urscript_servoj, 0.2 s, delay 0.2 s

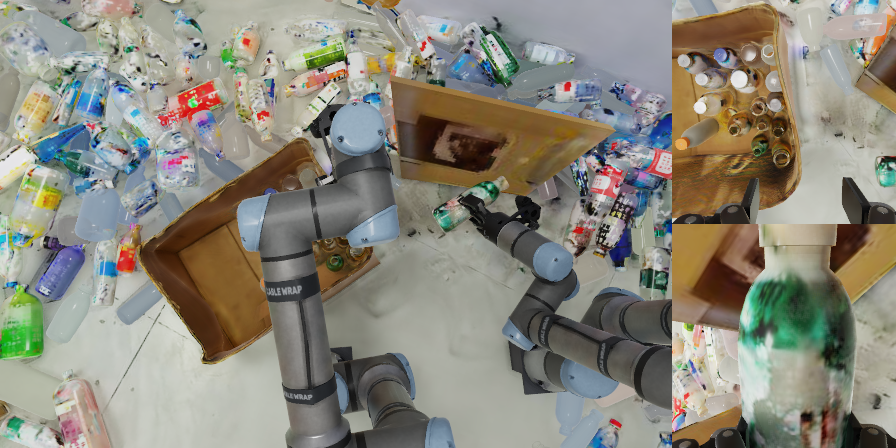R joints -41 -95 -153 20 80 98, 422 -94 285, 57 38 -73, -58 -45 -68, 59. L joints -85 -83 -84 -104 90 -16, 438 211 596, 0 0 -100, 35 -94 0, 62. Camera 211 261 1550, 15 -1 -99, -8 -100 0
servoj([-0.7085, -1.6578, -2.6666, 0.3427, 1.3886, 1.7168]) # right
rq_move(82) # right
servoj([-1.4818, -1.4449, -1.4623, -1.8096, 1.5687, -0.2750]) # left
rq_move(75) # left

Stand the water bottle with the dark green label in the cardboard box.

servoj([-0.5589, -1.6570, -2.5402, 0.4340, 1.1871, 1.0849]) # right
rq_move(198) # right
servoj([-1.6897, -1.7035, -1.1088, -1.9040, 1.5679, -0.4749]) # left
